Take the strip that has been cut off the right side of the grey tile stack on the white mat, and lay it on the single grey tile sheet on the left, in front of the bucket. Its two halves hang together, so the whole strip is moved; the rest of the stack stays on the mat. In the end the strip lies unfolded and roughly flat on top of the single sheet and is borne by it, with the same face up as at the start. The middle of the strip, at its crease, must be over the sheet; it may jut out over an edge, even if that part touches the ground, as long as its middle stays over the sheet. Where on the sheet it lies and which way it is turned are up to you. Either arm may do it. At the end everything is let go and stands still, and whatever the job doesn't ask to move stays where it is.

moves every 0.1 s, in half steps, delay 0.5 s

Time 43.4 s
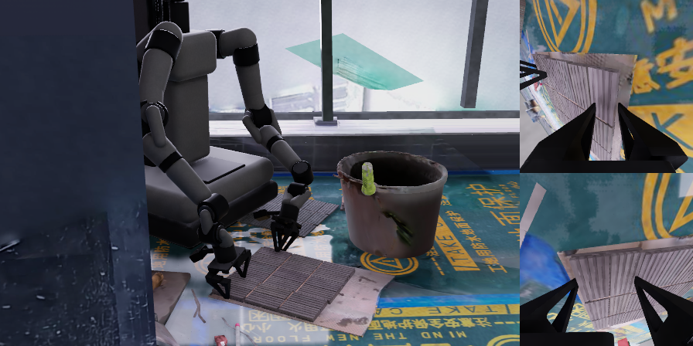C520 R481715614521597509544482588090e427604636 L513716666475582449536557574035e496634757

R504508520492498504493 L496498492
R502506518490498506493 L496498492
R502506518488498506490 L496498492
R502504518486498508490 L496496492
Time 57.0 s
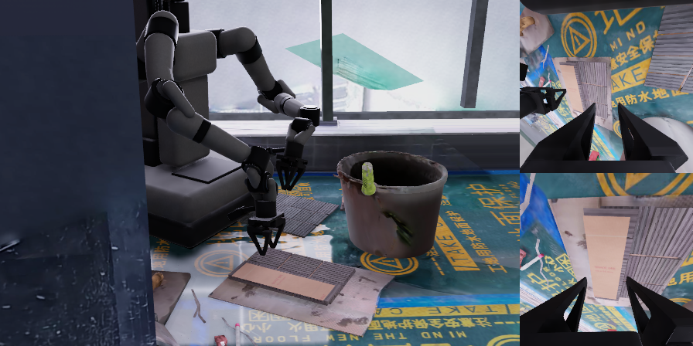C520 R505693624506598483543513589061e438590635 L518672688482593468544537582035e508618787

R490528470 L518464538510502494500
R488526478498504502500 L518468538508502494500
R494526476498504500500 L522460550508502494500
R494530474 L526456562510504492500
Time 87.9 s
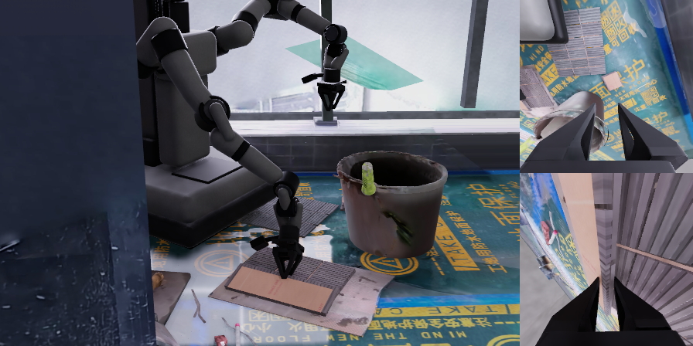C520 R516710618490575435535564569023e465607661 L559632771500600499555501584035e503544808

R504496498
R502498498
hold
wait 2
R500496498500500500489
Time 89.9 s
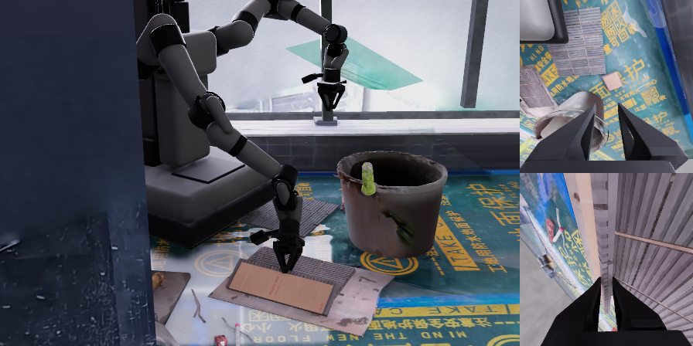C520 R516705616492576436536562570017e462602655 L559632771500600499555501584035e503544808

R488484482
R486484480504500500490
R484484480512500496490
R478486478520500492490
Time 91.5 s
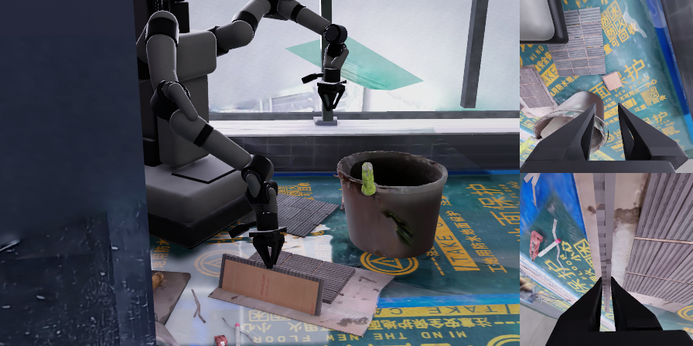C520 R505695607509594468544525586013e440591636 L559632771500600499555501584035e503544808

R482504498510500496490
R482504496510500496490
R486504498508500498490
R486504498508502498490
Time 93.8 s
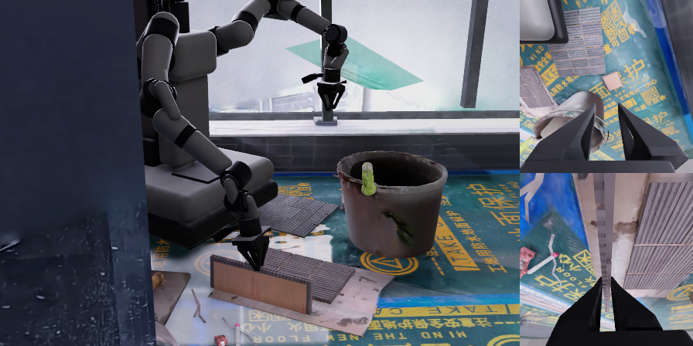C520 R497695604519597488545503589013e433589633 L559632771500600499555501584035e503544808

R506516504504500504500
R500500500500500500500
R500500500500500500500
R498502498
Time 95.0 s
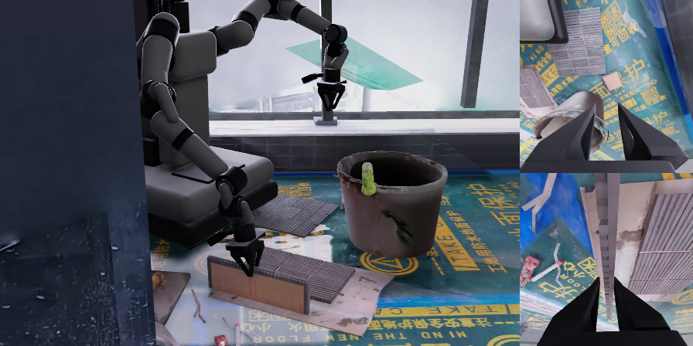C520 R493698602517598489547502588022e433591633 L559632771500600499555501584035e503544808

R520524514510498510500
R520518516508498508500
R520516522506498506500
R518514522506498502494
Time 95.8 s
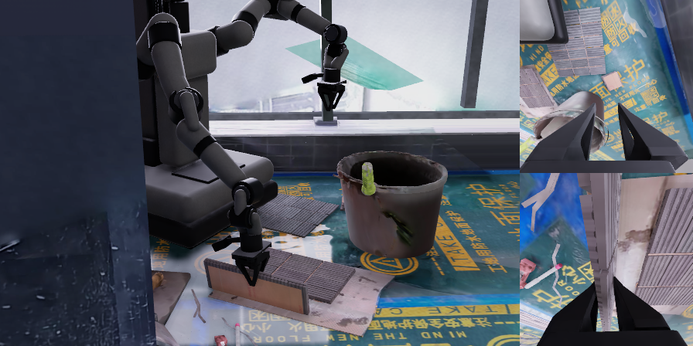C520 R495703599506600494546502589022e450597642 L559632771500600499555501584035e503544808

R506500504
R504502502502500500491
R502502502502500500491
R500502500500500502494
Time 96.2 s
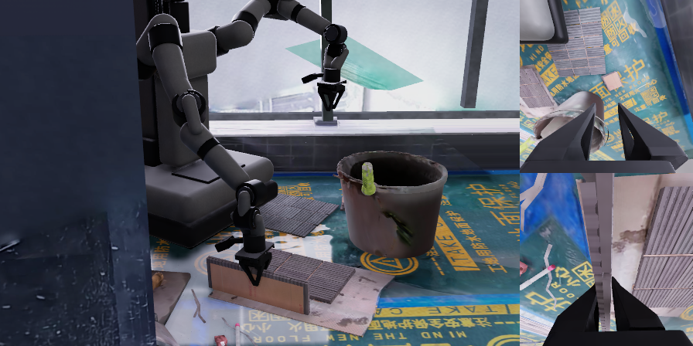C520 R496704601506600495545501589016e452599643 L559632771500600499555501584035e503544808

R500500498500500502494
R500500498500500502494
R500500498500500502487
hold
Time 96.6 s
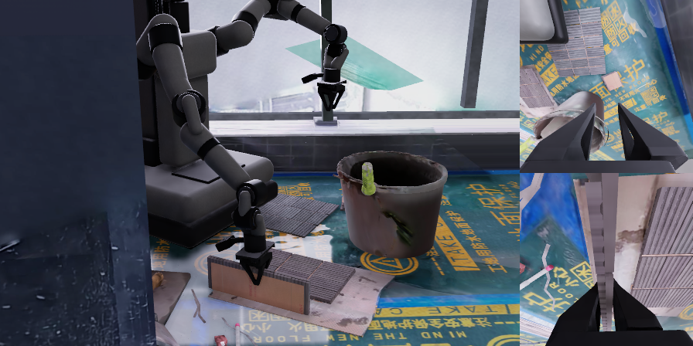C520 R497704602506600496545501589013e452599643 L559632771500600499555501584035e503544808

hold
hold
hold
R500494498
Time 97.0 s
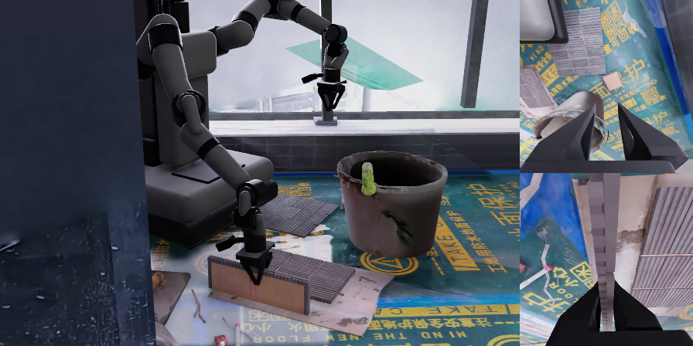C520 R497705602506600496545501589013e452599643 L559632771500600499555501584035e503544808

R500488498
R498480500
R502468500e472476478
R502456490e462470470
R502448482
R500444482
R500446486
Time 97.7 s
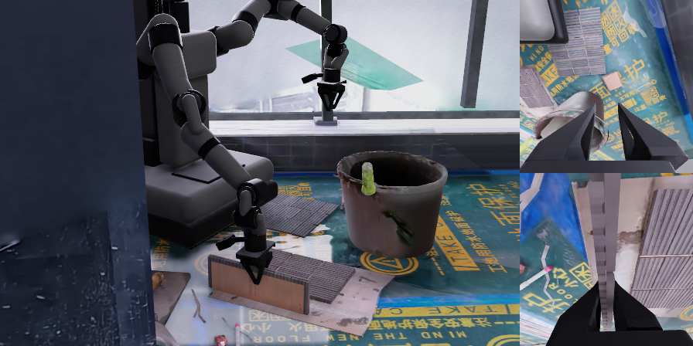C520 R497704603505600497545500589013e451598643 L559632771500600499555501584035e503544808

R504462486
R508476486
R510486490
R512486492
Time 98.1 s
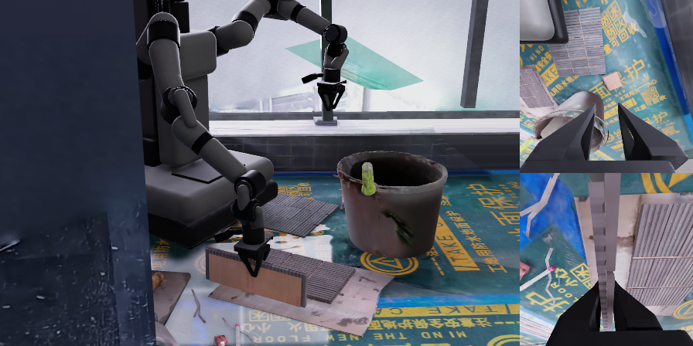C520 R495699605504600498545500589013e445595638 L559632771500600499555501584035e503544808

R514486492
R512486492
R512488494
R508490496
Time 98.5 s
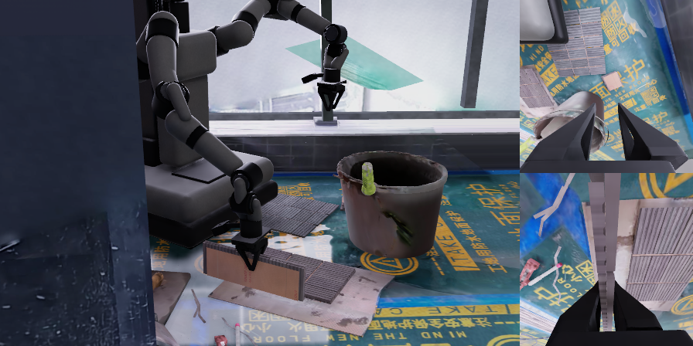C520 R494695605504600497545501589013e441591636 L559632771500600499555501584035e503544808

R504496500
R502498500
hold
hold
R512498528502508496490
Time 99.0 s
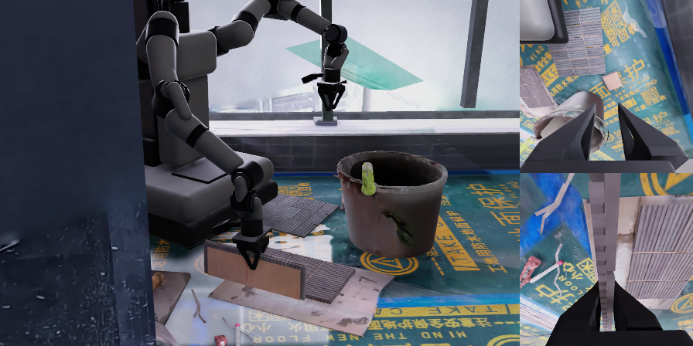C520 R495694604505600497545501589013e441591636 L559632771500600499555501584035e503544808

R522498556504516492490
R524504570504518494490
R508508542502510498490
R504508540502510498490
R506506546502518496490
R514506566504520496490
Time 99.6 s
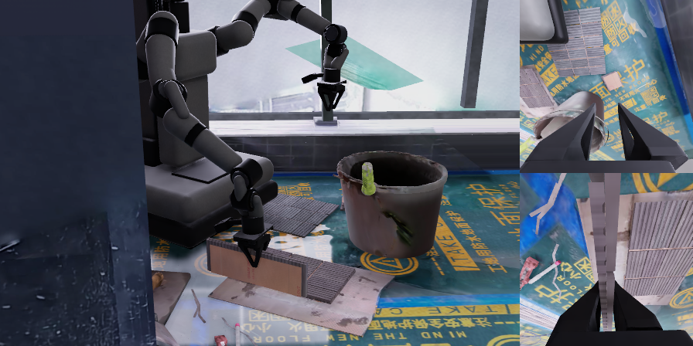C520 R497693607507600498549498587013e439590635 L559632771500600499555501584035e503544808

R508508548504510498490
R510508550504510498490
R516506556504518496490
R520506574506518494490e478522500
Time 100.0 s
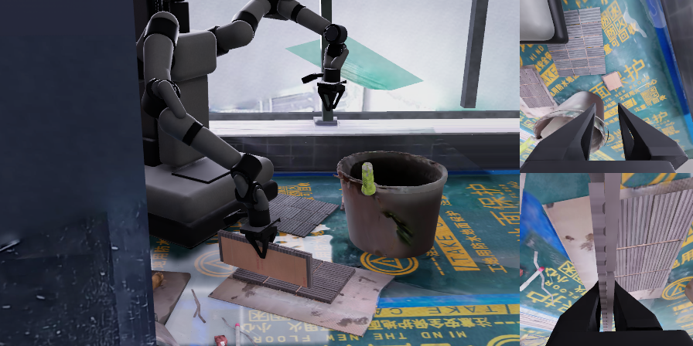C520 R501693617512599499557494582013e435589633 L559632771500600499555501584035e503544808

R508508552504510498490e484522502
R506508552504510498490
R514506554502518496490
R522504574506518494490
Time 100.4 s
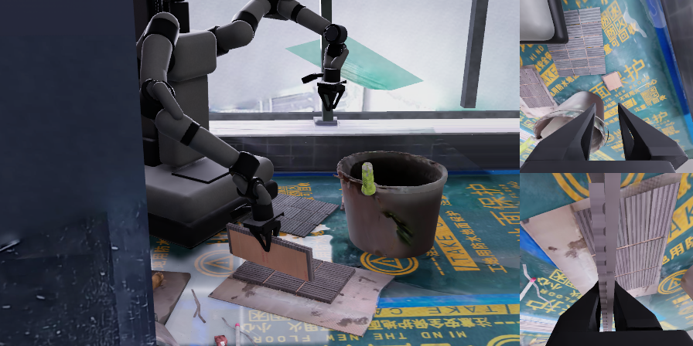C520 R504693627516599499565490575013e431590633 L559632771500600499555501584035e503544808

R510508558506510498490
R512508560506510498490
R518506562504516496490
R524504582508516494490
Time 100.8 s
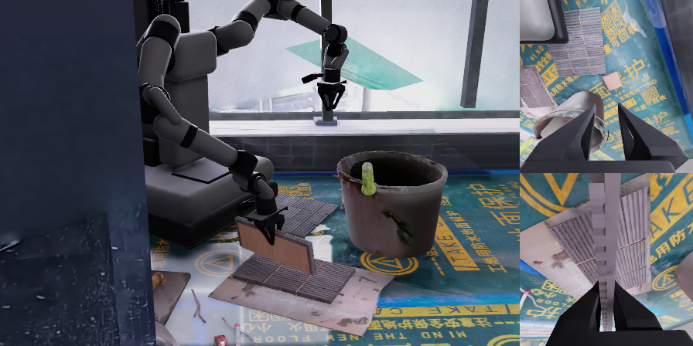C520 R508693639520598499573486566013e428593633 L559632771500600499555501584035e503544808

R516506570508508496490
R516506568506508496490e500536514
R518506566504516496490
R526506582506518494490
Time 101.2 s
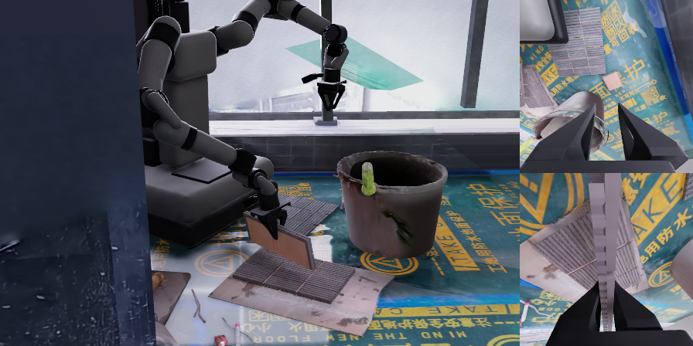C520 R511693647523597499579482559013e427596634 L559632771500600499555501584035e503544808

R520502570508508496490
R518502570508506494490
R522504568504514494490
R524506588506516494490
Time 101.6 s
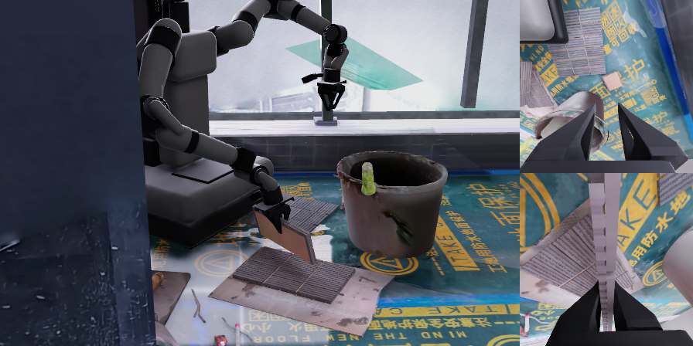C520 R514694658527596499584478550013e427601636 L559632771500600499555501584035e503544808

R518500578508506496490
R520498574508506494490
R526500566504516492490
R528504586506518492490e514560552
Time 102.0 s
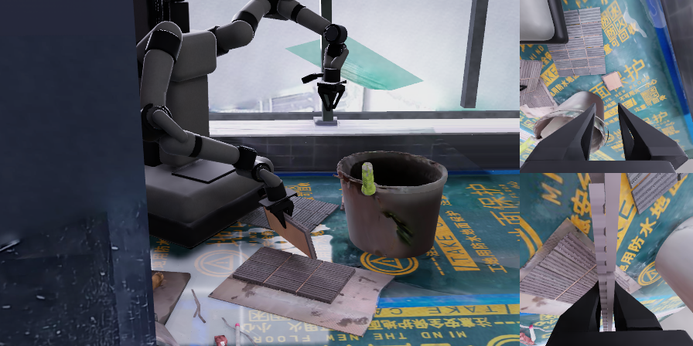C520 R518695667530595498587473541013e429607639 L559632771500600499555501584035e503544808

R516502576508506496490e508544540
R514502576508508496490
R524502568506516492490
R532500588508516490490
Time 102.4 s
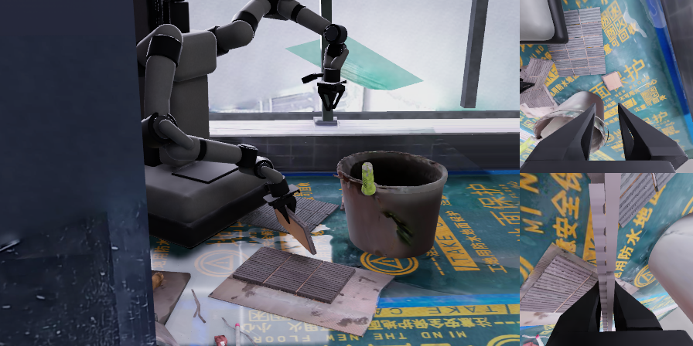C520 R522696678534594497590469531013e431614644 L559632771500600499555501584035e503544808

R520494578508506494490
R520494574508508494490
R528498570506516492490
R532498588506518490490
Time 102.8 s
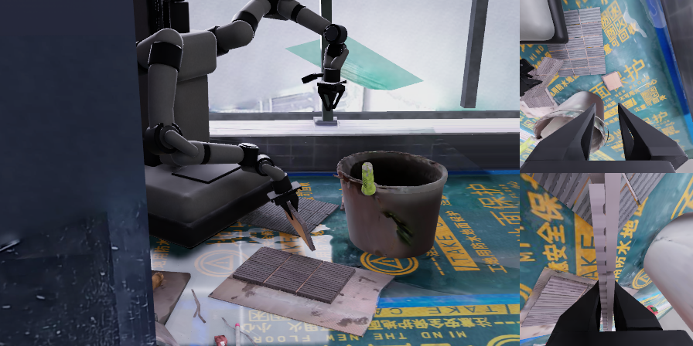C520 R526698689537593493592465519013e433623653 L559632771500600499555501584035e503544808

R522490576508506492490
R522500570508504492490
R526516558506512490490
R520526550504508492490
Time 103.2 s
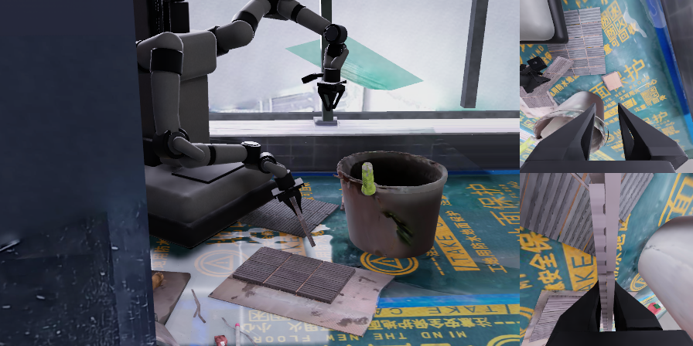C520 R529699700539592493592461511013e437628661 L559632771500600499555501584035e503544808

R510524544506500496490
R506512526504498498507
R498508516
R494506516
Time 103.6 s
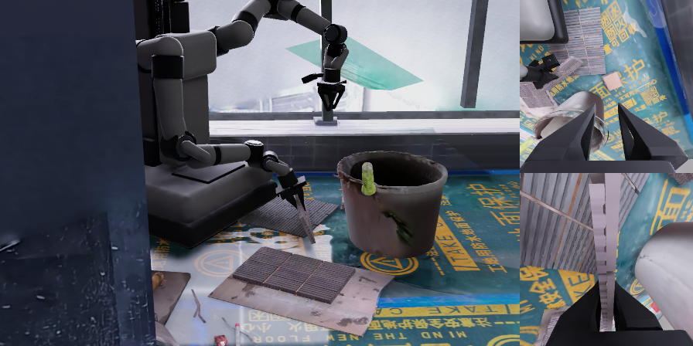C520 R532702710542590491591458502013e440632671 L559632771500600499555501584035e503544808

R494506516
R494506516
R486508516510494502514
R476510516518488502500
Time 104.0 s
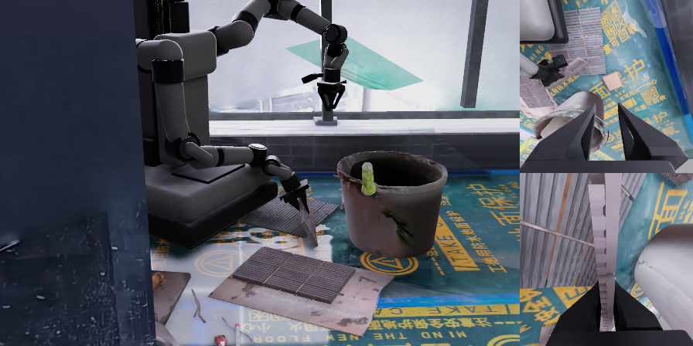C520 R535705713545589491589455499013e442635677 L559632771500600499555501584035e503544808

R472508508522488502500
R472514500520490504492
R476512500520490502500
R478510502520490500500e468504482
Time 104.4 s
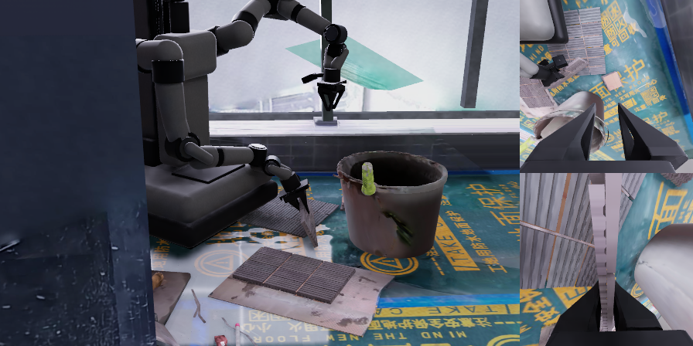C520 R535705715545589494589455499018e440635676 L559632771500600499555501584035e503544808

R468520504520490504506e468504484
R464526508522490506507
R464524508522488506507
R468522506522490506500
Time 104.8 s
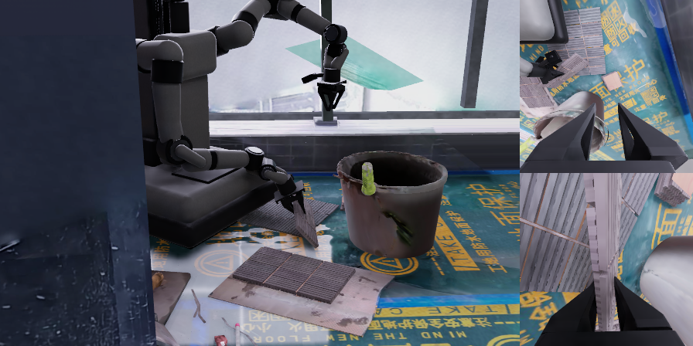C520 R531706716545589510589455500022e436635672 L559632771500600499555501584035e503544808

R474518506512494506500
R476520506508494506500
R474522506508494506500
R472524506508494506500
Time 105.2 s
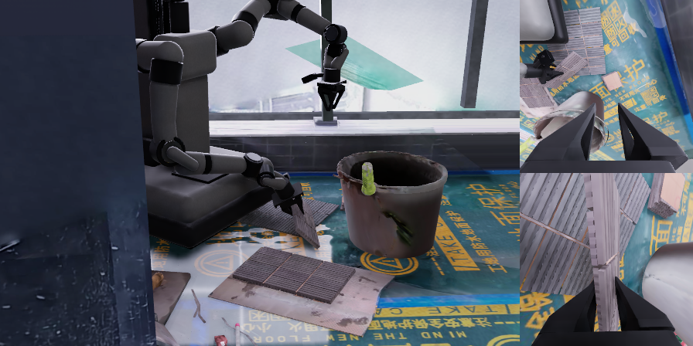C520 R529707716544586526589454500028e432635668 L559632771500600499555501584035e503544808

R474522502504498508500
R472524502502498508504
R470528502500498508500
R472528502500500508500
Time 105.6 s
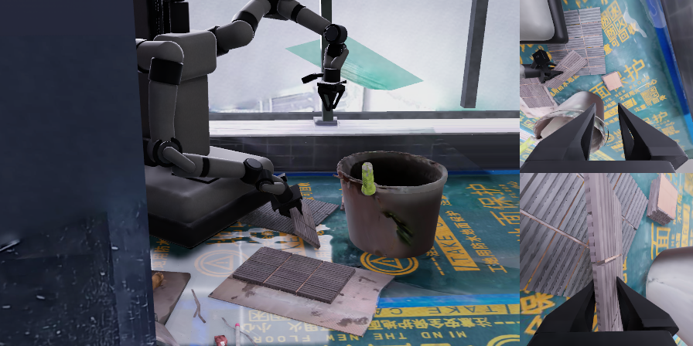C520 R528708716543583536589454499031e430635667 L559632771500600499555501584035e503544808

R478522504500500506500
R478518504500498506500
R478518504500498506500
R480518502500500506500
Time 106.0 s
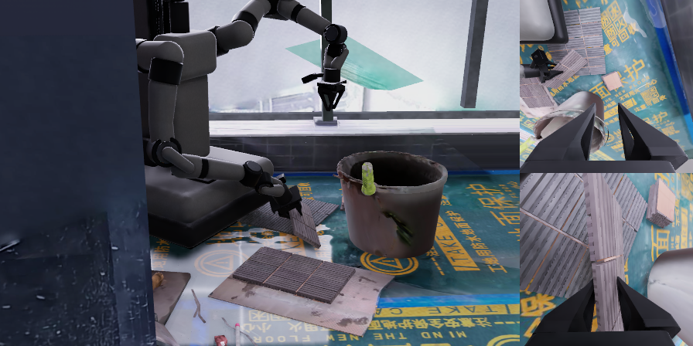C520 R526710716542582539589455499036e430635666 L559632771500600499555501584035e503544808

R480518502498500506500
R478520504500498508500
R480518504500498506500
R482516502
R484512502
R486512502
R486512502
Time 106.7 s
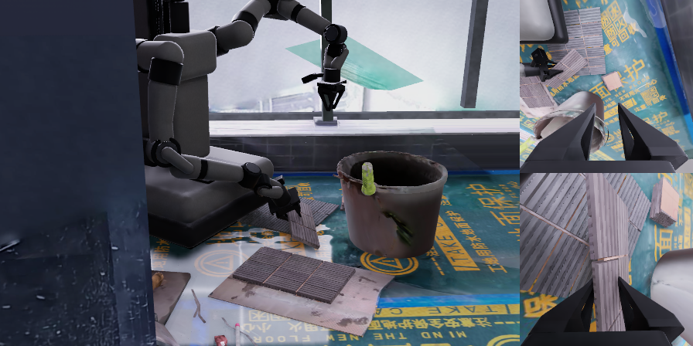C520 R526710716542582539589455499037e429635666 L559632771500600499555501584035e503544808

R488510502
R488510502
R488510502
R488510502
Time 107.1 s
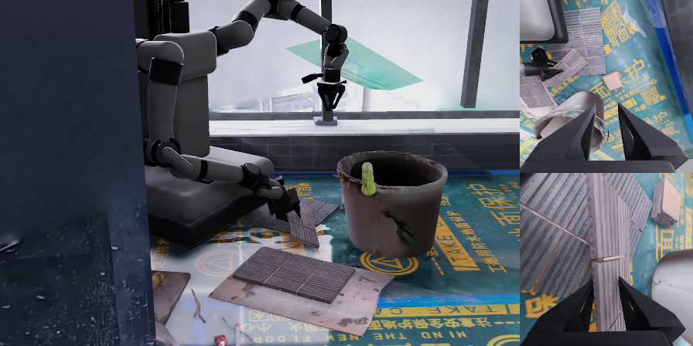C520 R525711716542582539589455499038e429635666 L559632771500600499555501584035e503544808

R490510502
R488510500
R490508502500500504507
R490508502
R490508502
R490510502
R490512502
R490514500
R490514500498500506514
R494512500500500508500
R508494500
R500500500500500500496
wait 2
R504496500
R504496500
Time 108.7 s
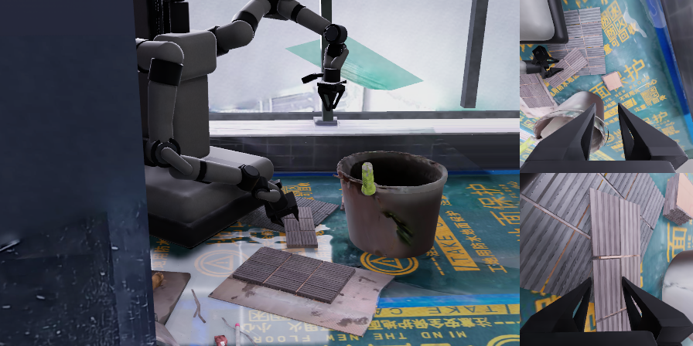C520 R522714716538584539591459500050e429635667 L559632771500600499555501584035e503544808

R502484500500500498506
R498470500500500498506
R510434500498502508500
R534398498494504514500
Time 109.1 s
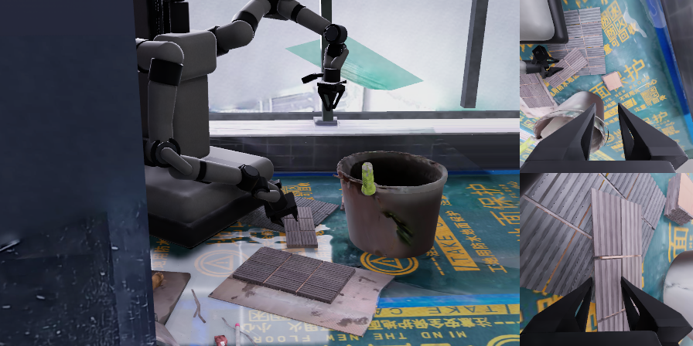C520 R522714716537584539592460500046e428635666 L559632771500600499555501584035e503544808

R560368500492504510500
R570360500494504508500
R560366502494502512500
R554370504494502512500
R550404506e542484502
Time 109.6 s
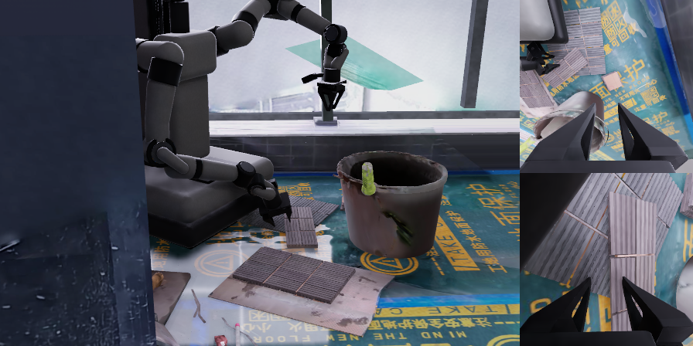C520 R515712716527589536596471501050e427634664 L559632771500600499555501584035e503544808

R540444510500500490500e518496506
R524472508502500490500
R520478506502500492500
R526474502500500490500
